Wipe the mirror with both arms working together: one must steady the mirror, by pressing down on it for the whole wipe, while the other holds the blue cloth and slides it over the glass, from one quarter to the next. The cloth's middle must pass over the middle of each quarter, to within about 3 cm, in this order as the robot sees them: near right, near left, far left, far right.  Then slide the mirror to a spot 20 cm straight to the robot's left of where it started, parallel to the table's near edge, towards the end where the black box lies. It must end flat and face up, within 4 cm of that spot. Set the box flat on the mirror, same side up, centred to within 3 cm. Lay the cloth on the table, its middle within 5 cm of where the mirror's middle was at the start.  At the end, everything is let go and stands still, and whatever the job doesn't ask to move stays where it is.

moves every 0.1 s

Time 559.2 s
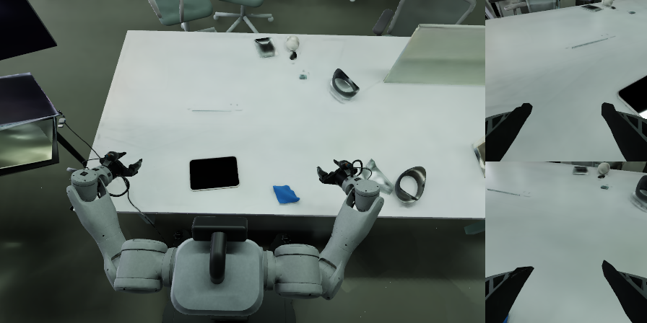C562 R595772387472557577594501534082e574760272 L393768393530557576592503461083e410760278

R495504496499498500500 L508506498500501500460
R490508493499496499500 L517511497501502499460
R481515485498492498500 L533522494501504499460
R474521480497489498500 L544529492501506498460
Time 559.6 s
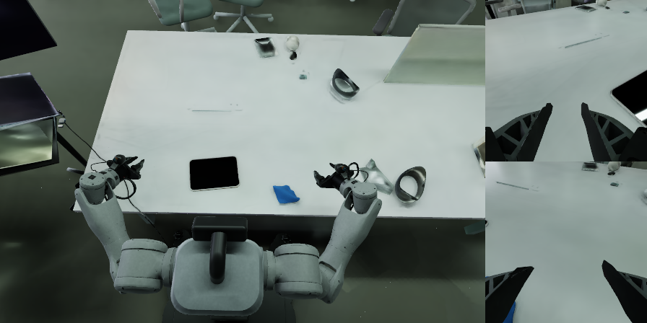C562 R590776383467559573591499541082e574760269 L402774392534556576590503458030e415762275

R471525478496488498500e507495475 L550534490500507498463e523510479
R470525477495488497500e509493474 L550534489501506498478e523508479
R471527475495488496500 L550534488501506498500
R470525476496488497500 L551535488500506497500
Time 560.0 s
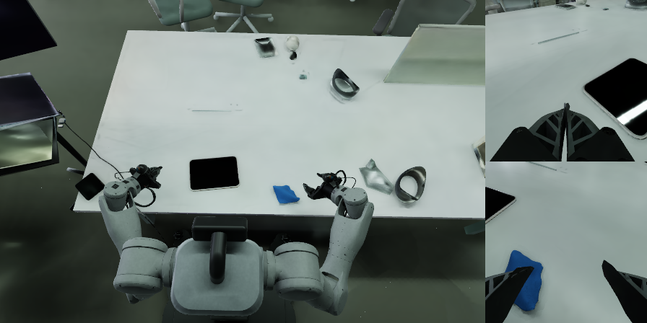C562 R578785374458565564583499556082e576758260 L421787388541554574587502450000e425765268

R470525476495488498500 L550534489500506497500
R470525476495487497500e509491482 L550534490501506497500
R471524477496488497500e512489483 L549534489501506498500
R472525476496488497500 L549534489500506498500
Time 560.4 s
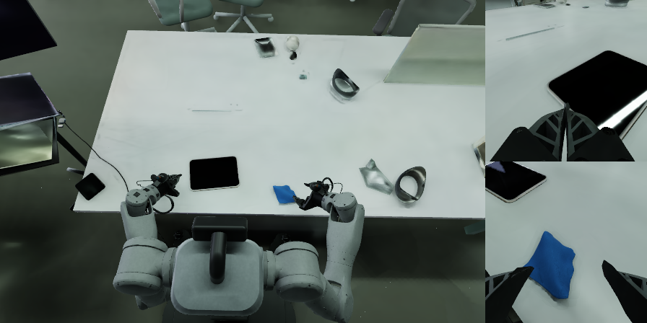C562 R567795364451570552572499569082e578756254 L440799385549551571582502443000e434766264

R478519482497491498500 L538526491500505498500
R485513487497493498500 L528519493500504498500
R492506494499496499500 L513510497
R497502498e505496498 L505505498
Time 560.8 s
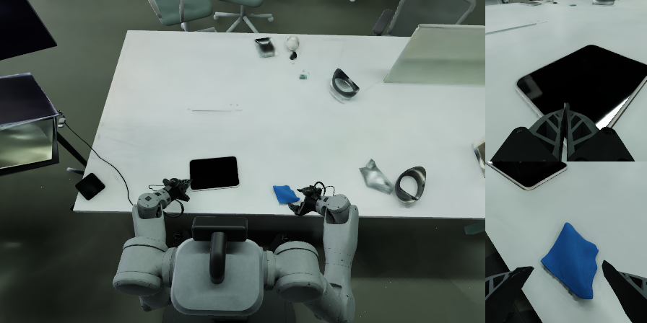C562 R562799360448572546566500575082e579755252 L450806383553550569579500439000e437767262

Re505496498
hold
hold
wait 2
R495506503 L500505501
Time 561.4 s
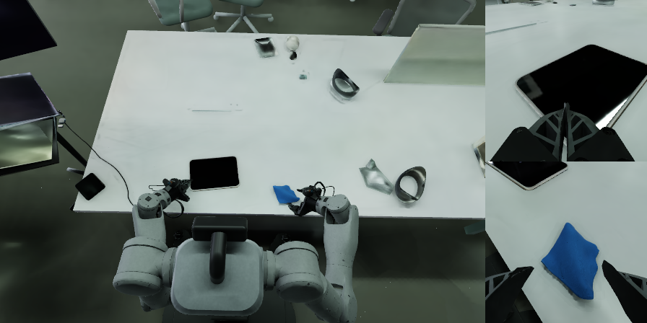C562 R561800360448572546566500575082e580754252 L450806383553550569579500439000e437767262

R490510507500498500500 L499509501
R486516511500496500500 L499511502
R486519514500496500500 L499510503
R489521511 L500508503
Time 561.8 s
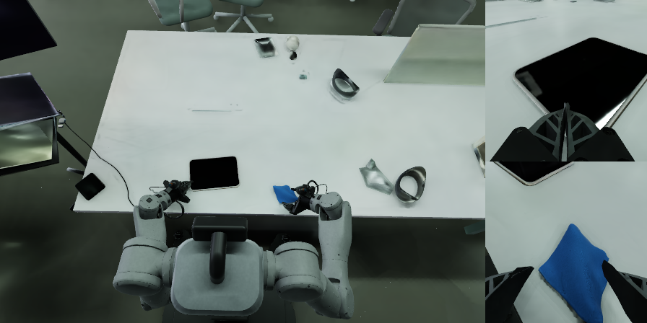C562 R556806364446572544563500578082e579756256 L449811383553550569579500439000e437767263

R492521507 L500505502
R496517504 L500503501
R498512502 L500502501
R500508502 L500502502
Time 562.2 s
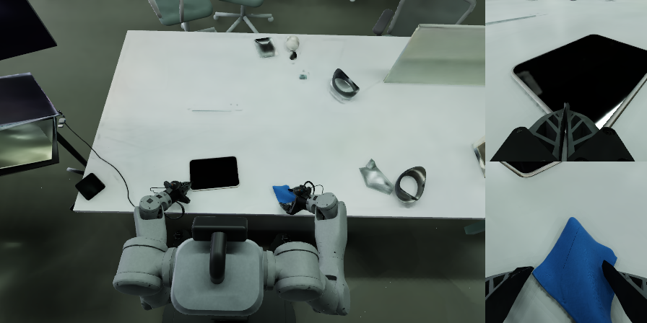C562 R555812365446572544562500578082e578757259 L449813383553550569579500439000e437767263

R500508501 L500502502
R500506500
R500505498
R500504498
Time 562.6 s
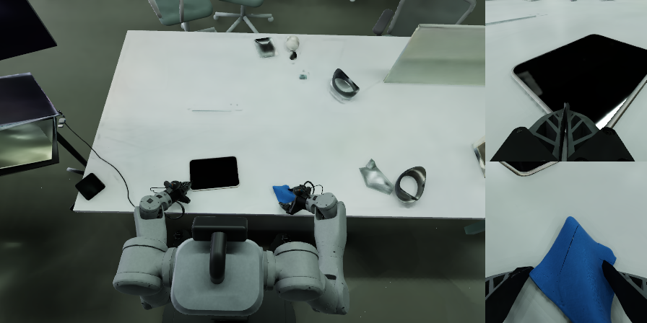C562 R555813366446571544562499578082e577758259 L449813384553550569579500439000e437767264

R500503498
R500503498
R500503498
R500503498
R500503499
R500502499
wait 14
R500501499500500500460
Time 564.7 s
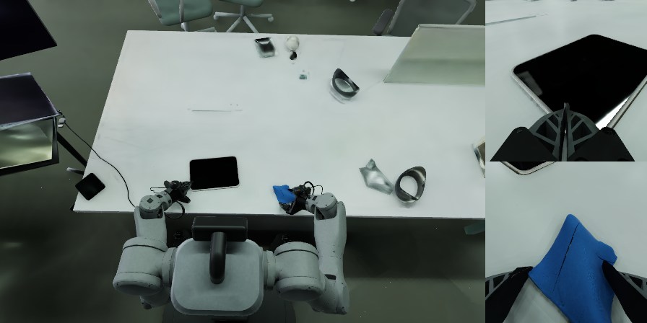C562 R555814366446572544562499578076e577758259 L449813384553550569579500439000e437767264

R500501499500500500460
R500501499499500500460
R500501499499500500469
R500501499500499500479
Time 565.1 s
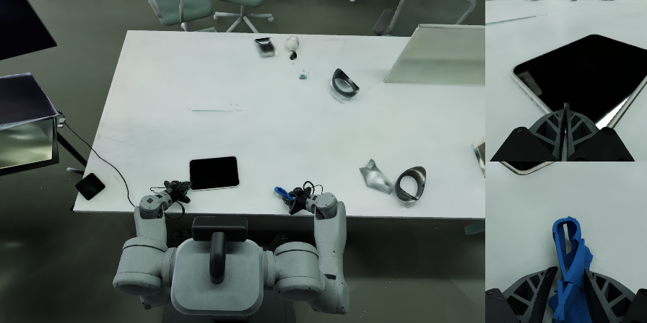C562 R555814366446572544563499578027e577758259 L449813384553550569579500439000e437767264

R500501498500499500491
R500501498500500500495
hold
hold
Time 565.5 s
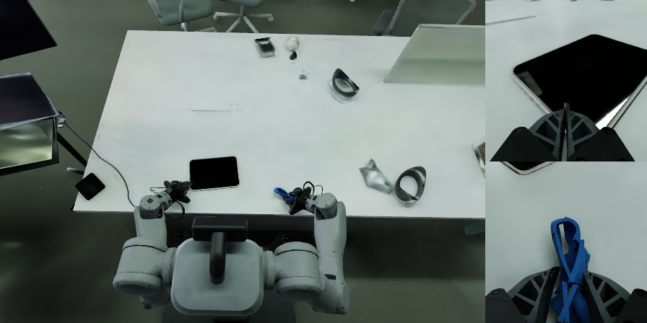C562 R555814366446572544562499578024e577758259 L449813384553550569579500439000e437767264

R500501499499500500506
hold
hold
hold
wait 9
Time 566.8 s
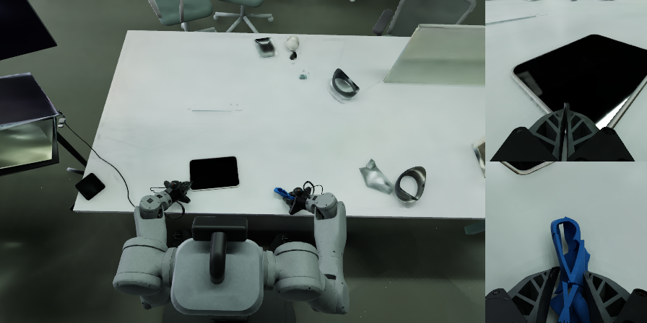C562 R555814366446572544563499578024e577758259 L449813384553550569579500439000e437767264

R494485500500499500490 L500501500
R489470502 L500502500
R471467511502497500492 L500503500
R457470519502495500493 L500503499
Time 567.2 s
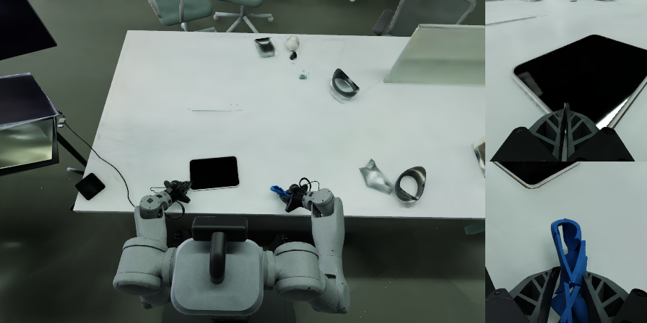C562 R547807367445573541561502579022e577758261 L449813384553549569579500439000e437767264

R443481523502493501493 L500504499
R440489525503492500490 L500505499
R438494525503492501490 L500505498
R440494525503492501490 L500505498
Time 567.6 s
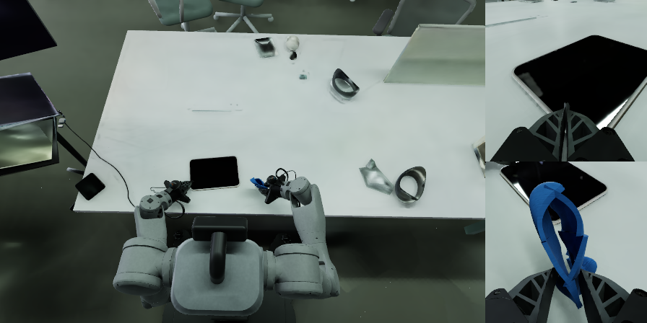C562 R523805374441573536553501585023e571761272 L449813385553549569579501439000e437767264

R441495524502493501490 L500504498
R441495524502493500490 L500504498
R447499523502494500490 L500505498
R452503521502496501490 L500505498
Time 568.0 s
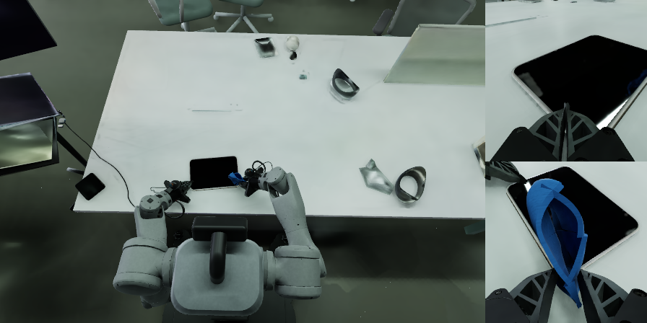C562 R501806382439573531545500589021e562763284 L449813385553549569579501439000e437767264

R462509517501498501493 L500504498
R469515513501499500494 L500504497
R484517506500500500495 L500505497
R496520499498500499505 L500505497
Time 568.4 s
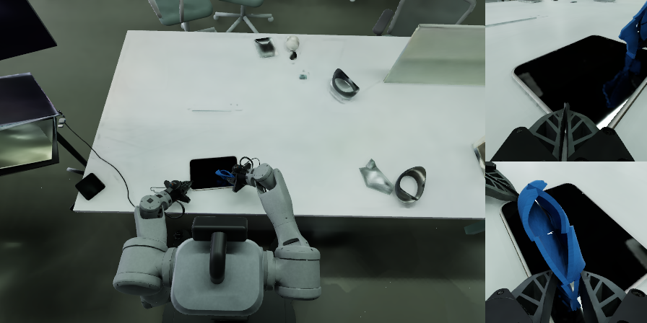C562 R489808387436570532544498590020e555764290 L449813385553549569579501439000e437767264

R504519496497501498500 L500504497
R506516495497501498500 L500504497
R506516494497501498500 L500505497
R506516493497501498500 L500505497
